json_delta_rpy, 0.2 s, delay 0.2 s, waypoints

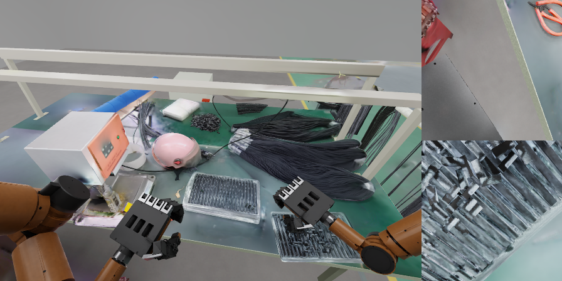R 517 -321 56, 16 -1 -99, -99 -1 -16, 41, tips -97 -77 146, -97 -115 149, -74 -136 148, -38 -90 42, -19 -109 35. L 397 115 159, 17 -37 -92, 98 17 11, 41, tips -94 77 146, -98 118 149, -73 135 148, -37 90 43, -18 109 35. Base. Head 0 39. Camera 95 -1 787, 78 0 -63, 0 -100 0

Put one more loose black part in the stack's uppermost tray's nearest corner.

{"right": {"position": {"x": -0.6, "y": -0.1, "z": 5.6}, "rotation": {"roll": 0.2, "pitch": 0.2, "yaw": -15.5}, "grip": 0.27, "thumb": {"thumb_x": -0.1, "thumb_y": -0.8, "thumb_z": -0.9}, "index": {"index_x": -0.3, "index_y": -0.4, "index_z": 0.1}, "ring": {"ring_x": -0.1, "ring_y": -0.2, "ring_z": 0.1}, "little": {"little_x": -0.6, "little_y": -0.4, "little_z": -1.0}}, "left": {"position": {"x": 0.9, "y": 0.8, "z": 0.2}, "rotation": {"roll": 0.6, "pitch": 0.0, "yaw": 0.6}, "grip": 0.26, "thumb": {"thumb_x": -0.2, "thumb_y": 0.0, "thumb_z": 0.0}, "index": {"index_x": -0.2, "index_y": 0.2, "index_z": -0.1}, "middle": {"middle_x": -0.6, "middle_y": 0.9, "middle_z": 0.2}, "ring": {"ring_x": -0.6, "ring_y": 0.5, "ring_z": -0.6}, "little": {"little_x": -0.4, "little_y": 0.3, "little_z": -0.5}}}
